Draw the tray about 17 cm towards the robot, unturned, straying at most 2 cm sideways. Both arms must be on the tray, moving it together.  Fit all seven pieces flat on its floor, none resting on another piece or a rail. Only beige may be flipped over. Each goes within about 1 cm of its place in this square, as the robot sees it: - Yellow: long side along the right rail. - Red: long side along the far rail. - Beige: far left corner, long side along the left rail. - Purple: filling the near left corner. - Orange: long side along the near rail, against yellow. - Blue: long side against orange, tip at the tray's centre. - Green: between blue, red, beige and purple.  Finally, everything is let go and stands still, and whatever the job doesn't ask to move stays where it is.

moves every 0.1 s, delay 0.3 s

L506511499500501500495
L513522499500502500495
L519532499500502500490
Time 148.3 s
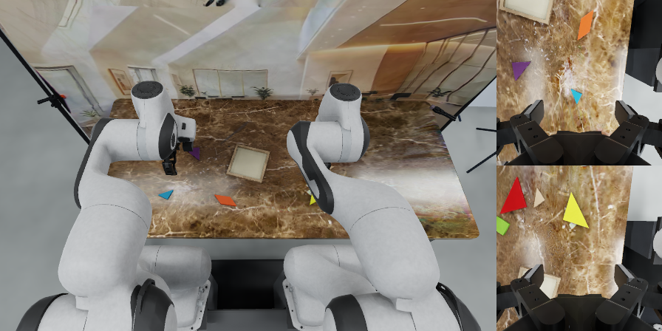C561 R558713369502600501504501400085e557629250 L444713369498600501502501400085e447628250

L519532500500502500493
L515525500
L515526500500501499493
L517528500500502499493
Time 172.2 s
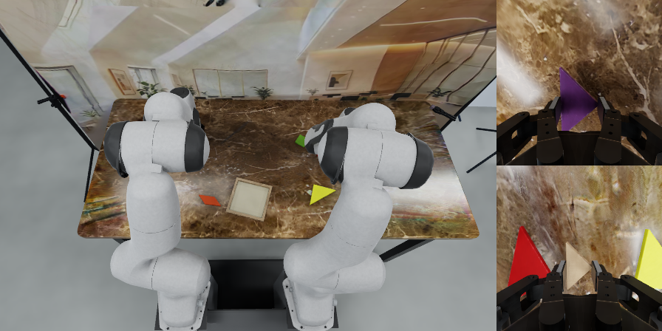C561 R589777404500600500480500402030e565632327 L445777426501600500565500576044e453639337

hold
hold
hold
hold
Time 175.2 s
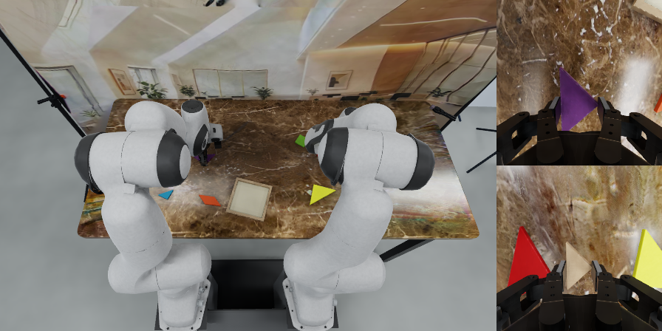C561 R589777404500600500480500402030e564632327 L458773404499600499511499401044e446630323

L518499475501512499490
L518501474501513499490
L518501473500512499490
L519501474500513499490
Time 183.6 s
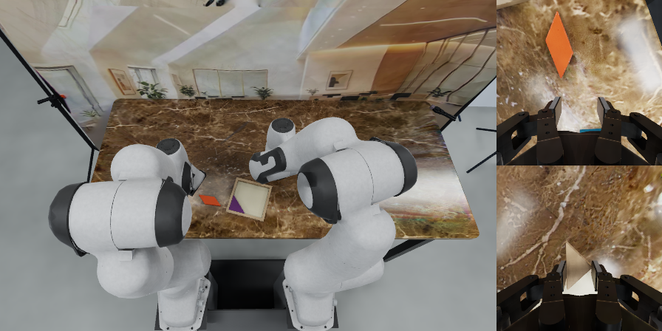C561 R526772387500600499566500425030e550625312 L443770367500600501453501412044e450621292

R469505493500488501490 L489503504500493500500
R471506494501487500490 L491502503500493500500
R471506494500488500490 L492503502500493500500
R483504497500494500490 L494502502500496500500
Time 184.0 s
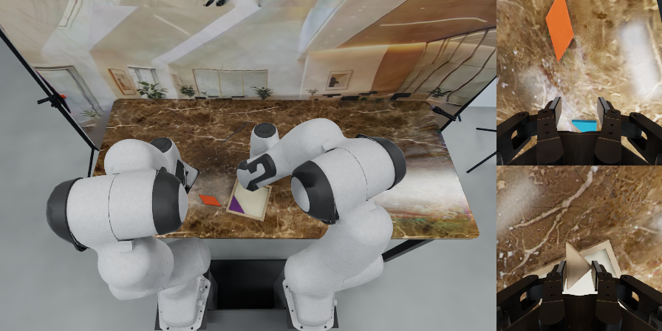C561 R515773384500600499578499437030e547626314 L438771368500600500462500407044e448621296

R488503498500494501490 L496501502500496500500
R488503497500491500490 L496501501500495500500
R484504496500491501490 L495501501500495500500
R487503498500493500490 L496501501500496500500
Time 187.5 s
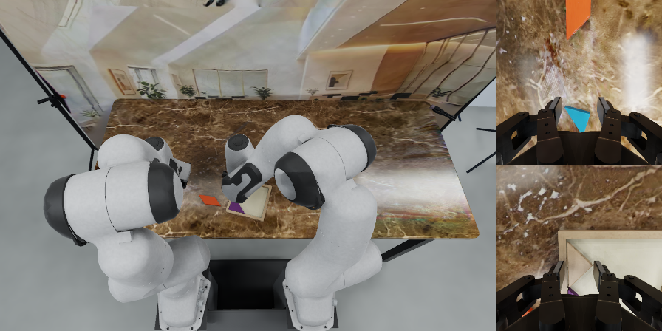C561 R494783379500600499597500474039e540632324 L431773370500600500485500401044e445621299

R500488500
R500483499
R501478498
R501476498
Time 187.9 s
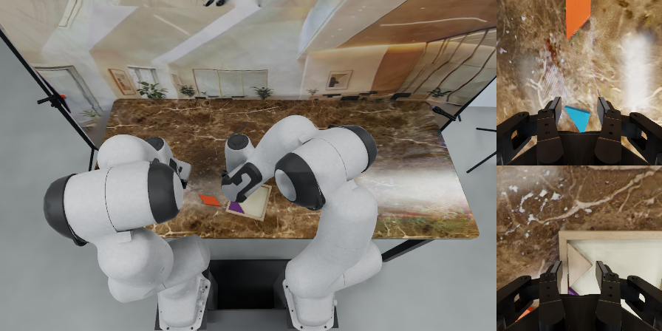C561 R494782379500600500597500474041e540631323 L431773370500600500485500401044e445621299

R501486498
R500496498
R501503498
hold
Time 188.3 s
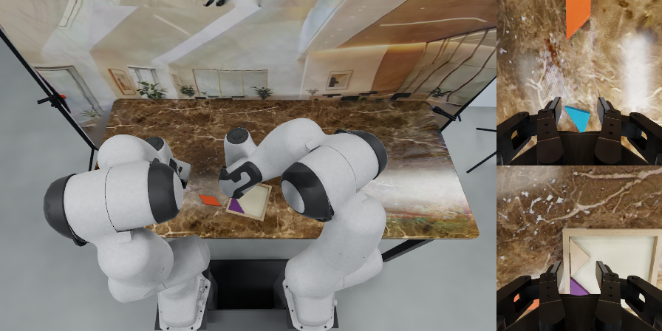C561 R493773379500600500596500474041e542628317 L431773370500600500485500401044e445621299

hold
hold
hold
R510498508500502501500 L506499499
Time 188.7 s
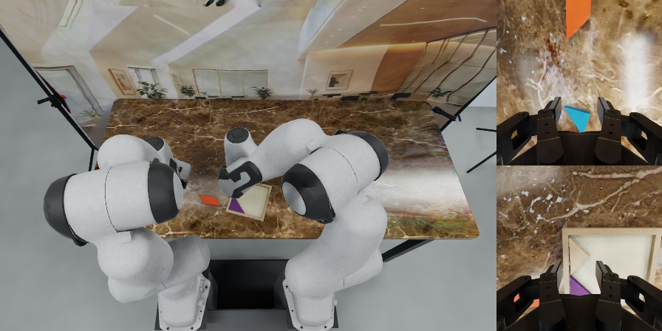C561 R494773379500600499597500474041e543627316 L431773370500600500485500401044e445621299

R520496516 L512498498
R528495523500503500500 L518497497
R527495523500503499500 L519497497
R520496519500502499500 L516497497
R522497519500503500505 L515498497
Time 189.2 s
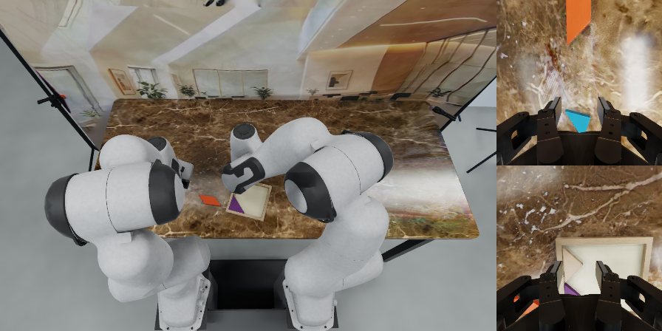C561 R499772383499600500596501471041e544627316 L434772369500600500485500401044e446621299

R525498521499503500505 L516498497
R524498521499502500500 L516499497
R523498521499503500500 L517499497
R522499520500503500500 L517500496
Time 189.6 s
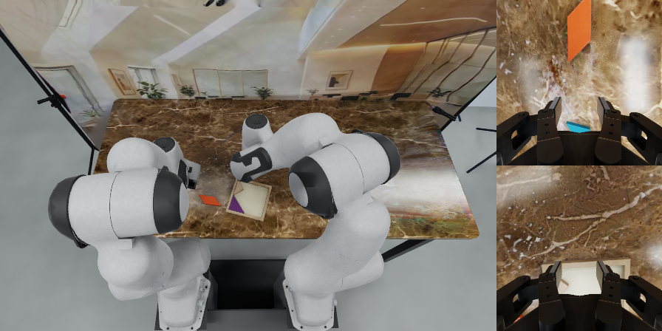C561 R509770392499600500594501467045e547627317 L440772369500600500485500401044e448621296

R523500520500502500500 L516500497
R524501521500502500500 L515501497
R524501521499503500500 L514501498
R523500520499503500500 L514502497
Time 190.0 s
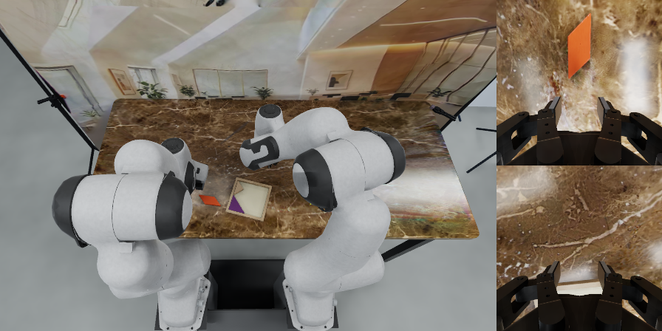C561 R518769400499600500593501463047e549628320 L446772368500600500485500401044e450621295

R523502521499503500506 L514503498
R523503521500503500506 L513504498
R522503520 L513503498
R524504521500502500500 L512503499
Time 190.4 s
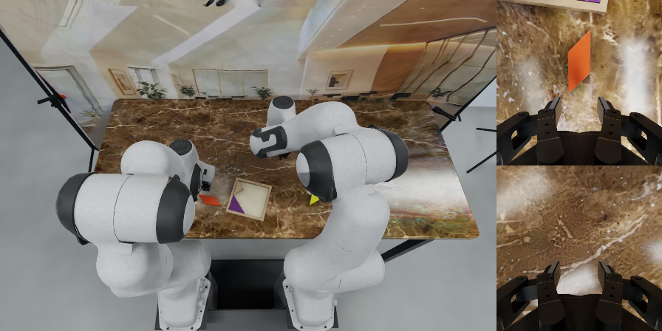C561 R530769409499600500591501459048e552630324 L453772367500600500485500401044e451621295

R523504522499503499500 L511503499
R523505521499503499500 L510503499
R524506521499503500500 L509503499
R524506521500503500500 L508502499
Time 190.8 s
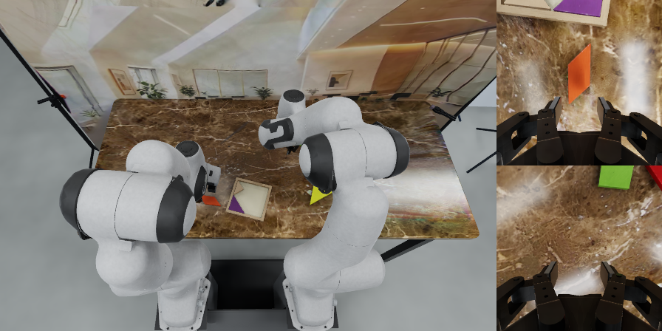C561 R539770418499600500589501455053e555633329 L457773366500600500485500401044e452621296

R524506520 L508503499
R523507521500502500500 L507502500
R521507519500503500500 L505502500
R520506518 L504501500
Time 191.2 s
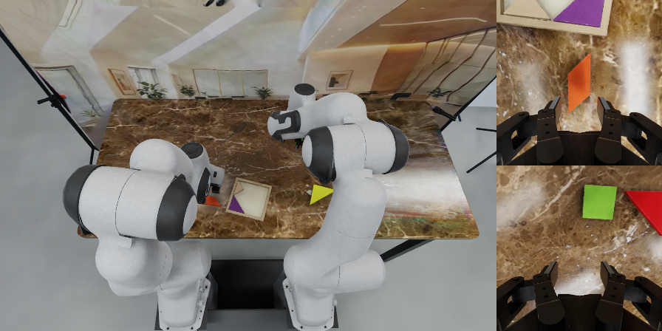C561 R550772426499600500587501451053e558637335 L461774366500600500486500401044e452621298

R514504512499501500500 L504501499
R509503510 L503501500
R509504509499501500500 L502501500
R510504509500502500500 L502501500
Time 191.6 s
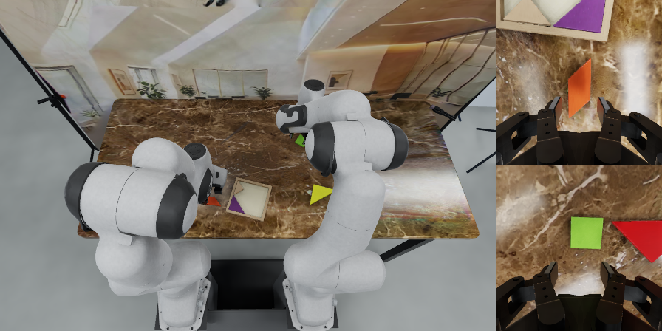C561 R558774433499600500586501449053e560641339 L462775366500600500486500401044e452622299

R509503507
R505502506
R505503505
R506504505499501499500 L502500500
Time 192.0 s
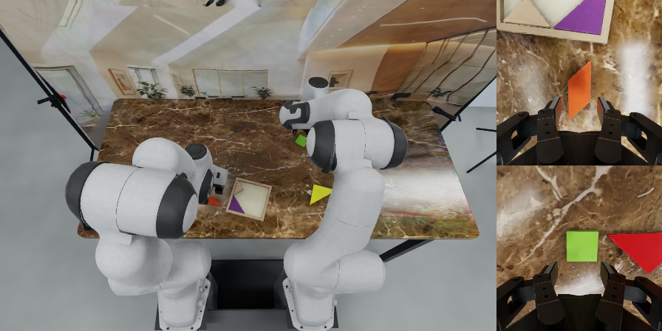C561 R562776437499600500585501447053e562643342 L463775366500600500486500401044e452622299

R507503505 L502501499
R505502505
R502501503
hold
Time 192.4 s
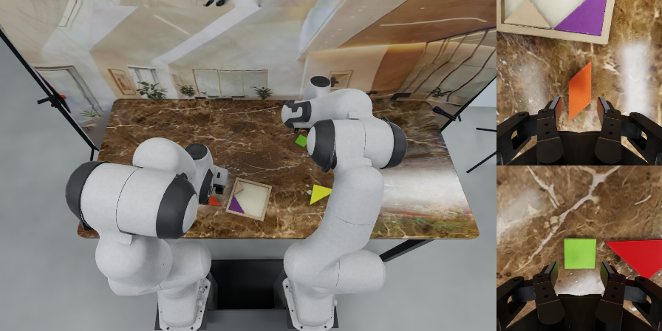C561 R564776439499600500584500446053e563644343 L463775366500600500485500401044e452622299

hold
hold
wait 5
R501508500 L500508501
R501516500 L500516501
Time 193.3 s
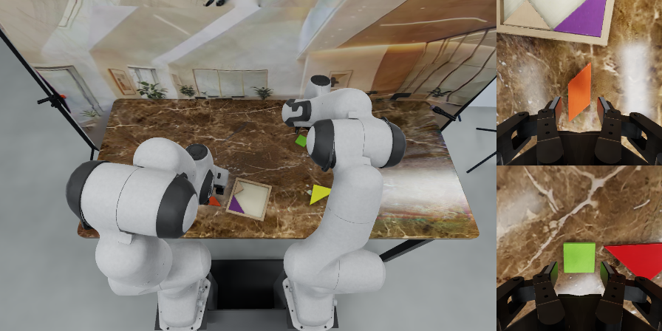C561 R565777440500600499584500446053e563646345 L464776365500600500485500401044e452622300

R501521501 L500522501
R500519501 L500520502
R500511501 L500513502
R500508501 L500509501
R500504501 L501505501
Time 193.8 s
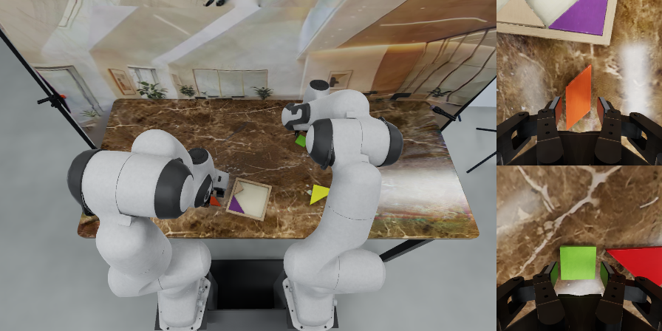C561 R565783440500600499584500446053e563648347 L464782365500600500485500401044e449624308

R500503501 L500503501
L500502501
hold
R500500500501500500460 L501501501500499500460
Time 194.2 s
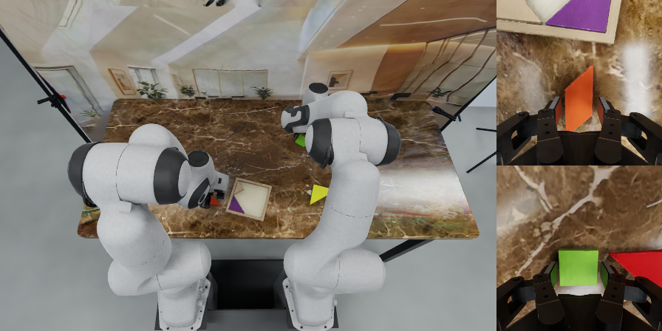C561 R565786440500600499584500446053e563650349 L464785365500600500485500401044e447626314

R500500500501500500460 L500501501500499500460
R500500499500500501460 L500501501500500500460
R500500499500500501460 L500501500499500500468
R500497499500500501460 L500498500499500500469
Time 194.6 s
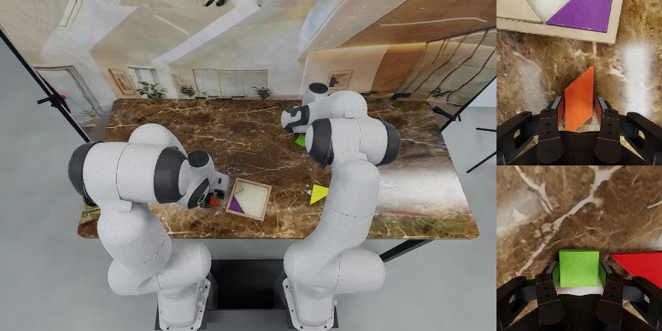C561 R565786440500600500584500446047e563650349 L464785365500600500486500401036e447626314

R499494499500500500460 L500495500500500500469
R499488499 L500488500
R499482500 L499482499
R500480500 L499479498
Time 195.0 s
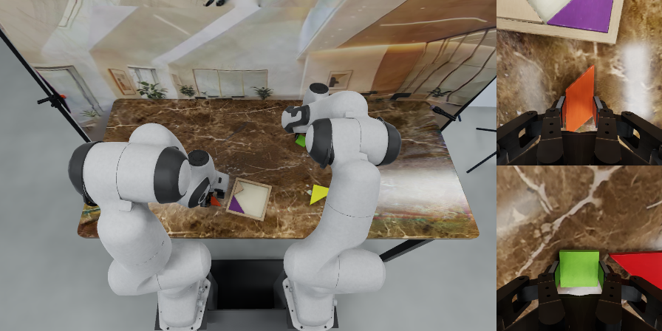C561 R565786440500600500584500446045e563650348 L464785366500600500486500401031e447625313

R500480500 L500479498
R499488499 L500488499
R499495499 L500496499
hold
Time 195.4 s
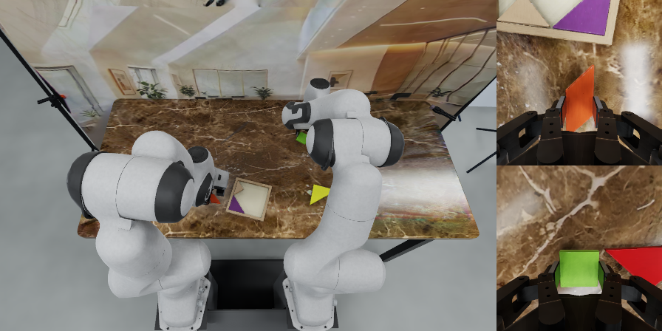C561 R565779440500600500584500446045e563647346 L464778366500600501486501401031e450623305

hold
R500499502 L499498501
L499498500
hold
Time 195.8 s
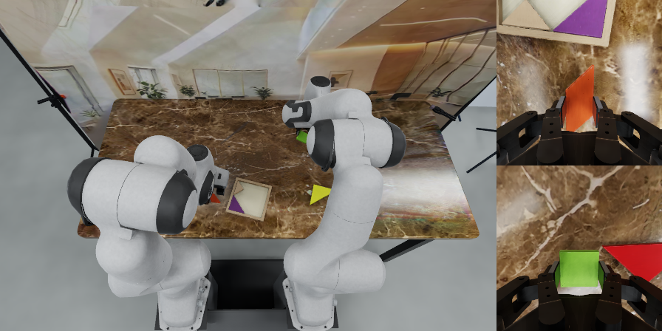C561 R565777439500600500584500446045e563645344 L464777365500600500486500401031e452622301

hold
hold
hold
hold
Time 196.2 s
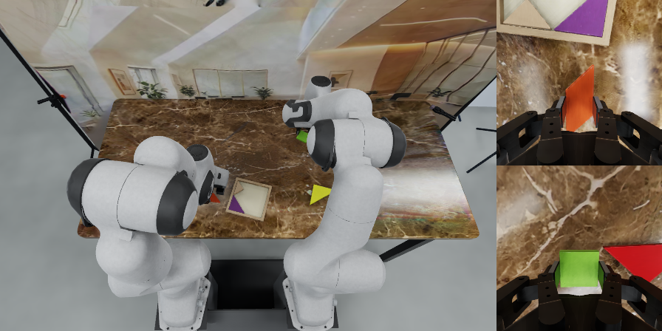C561 R565777440500600500584500446045e563645344 L464776366500600500486500401031e452622300

L512497496499501500490
L524495493499502500490
L534493492500503500490
L535493492
L527496493500501500490
L529498492500502500490
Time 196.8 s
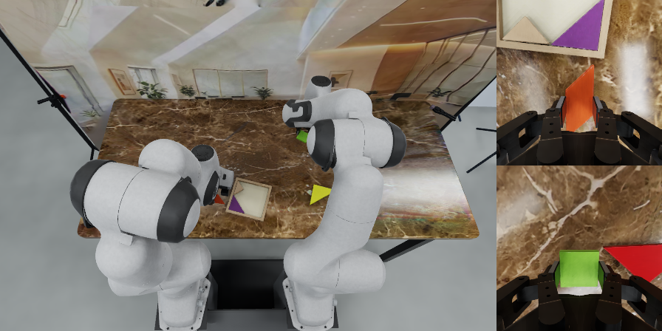C561 R565777440500600500584500446045e563646345 L468775364500600500484500401031e454622299

L531500492500503500490
L530500492
L528503493499502500490
L526505494
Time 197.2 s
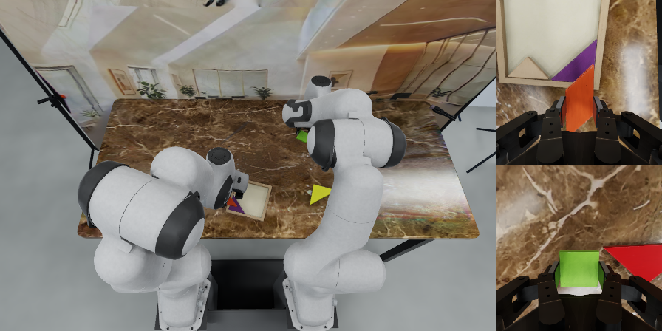C561 R565777440500600500584500446045e563646345 L483773360499600500480500402031e457622295

L527506494500502499490
L518503497
L512503497
L512504497500501500490
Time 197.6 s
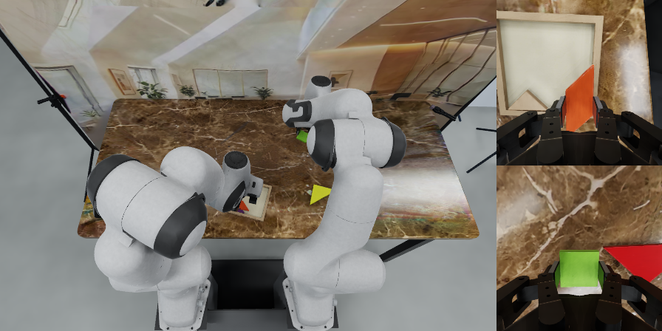C561 R565777440500600500584500446045e563646345 L494774357499600500477499403031e458622297

L514504497
L511503499
L508502499
L509503499500501500490
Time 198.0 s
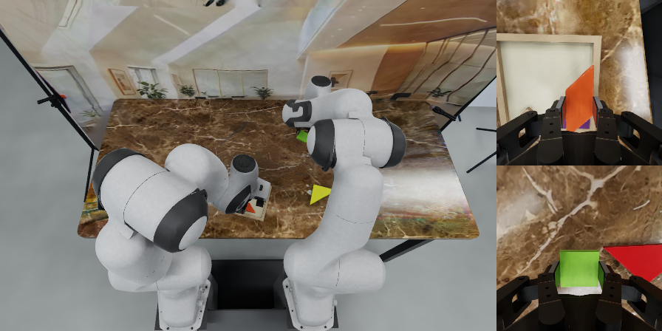C561 R565777440500600500584500446045e563646345 L500776355500600500476500403031e459623300

L509503499
L508502499
L506502499
L503501500
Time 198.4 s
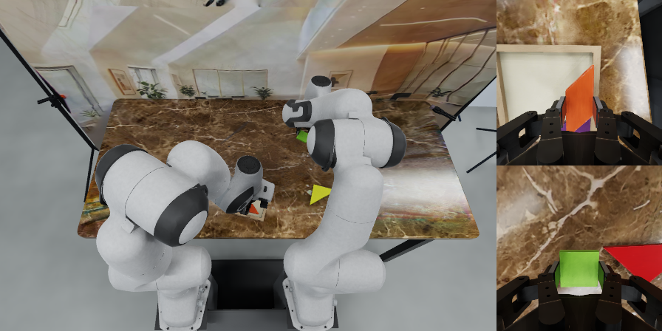C561 R565777440500600500584500446045e563646345 L503776355499600500475500403031e459623303

L502501501
hold
hold
hold
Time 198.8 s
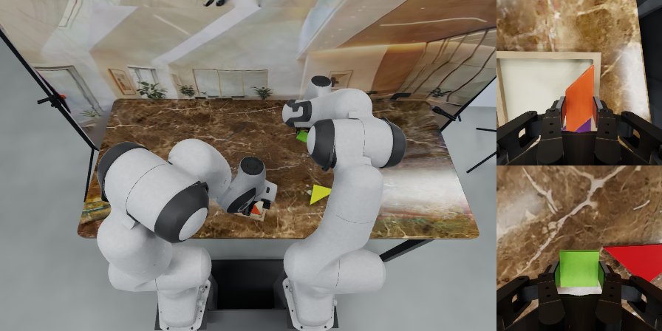C561 R565777440500600500584500446045e563646345 L505777354499600500475500403031e459624304

hold
L502506500
L503512499500501500490
L503513499
L501510501
L500505502
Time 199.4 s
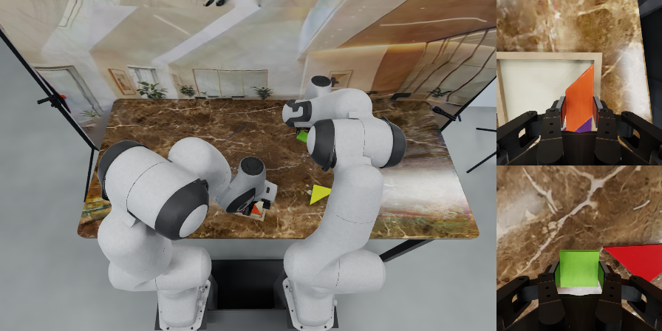C561 R565777440500600500584500446045e563646345 L505778354499600500474500403031e459624306

L500505500
L501505500
L500504500
hold
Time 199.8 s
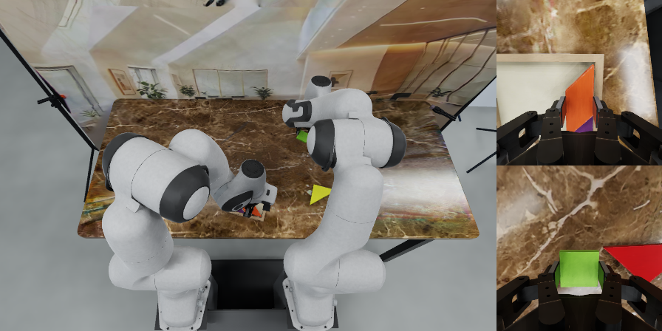C561 R565777440500600500584500446045e563646345 L505782354499600500474500403031e458626313

L500500499
L499500499
L499500498
hold
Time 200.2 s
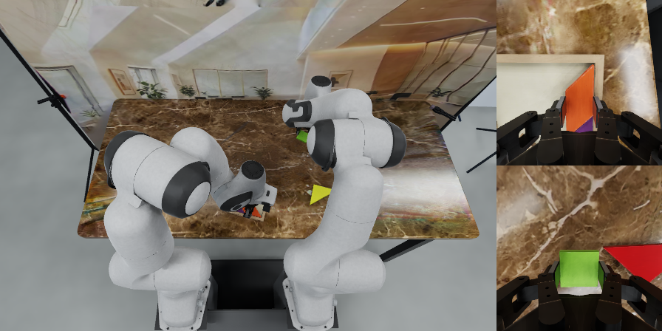C561 R565777440500600500584500446045e563646345 L505783354499600500474500403031e458627315

hold
L499499500500500500514
L499499500500500500512
L499499500500500500512
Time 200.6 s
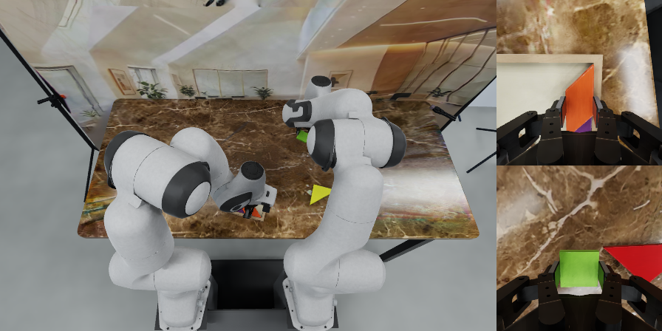C561 R565777440500600500584500446045e563646345 L505784354500600500474500403031e458627315

L500499499500500500505
L500497500
L500495500
L499489500
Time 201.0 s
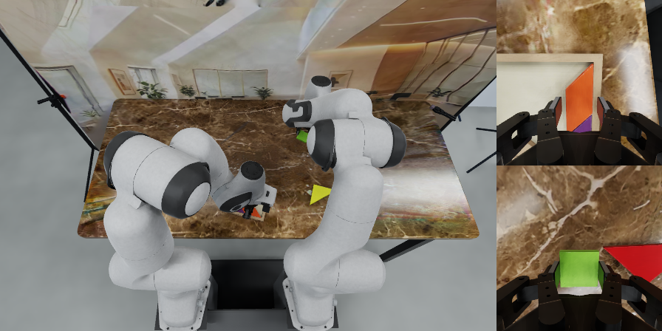C561 R565777440500600500584500446045e563646345 L505783354500600500474500403044e458627314

L500484499
L499478499
L499476499
L500486499
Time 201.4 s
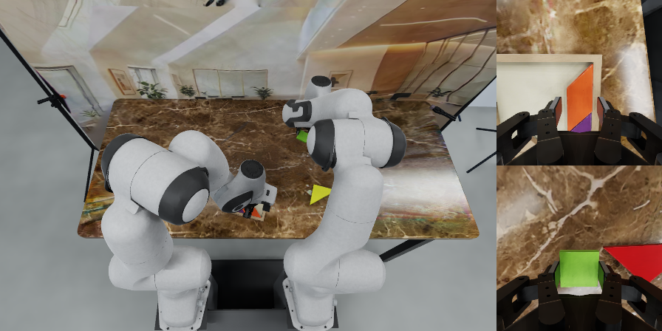C561 R565777440500600500584500446045e563646345 L505780354500600500474500403043e458625310

L500496499
L501503499
hold
hold
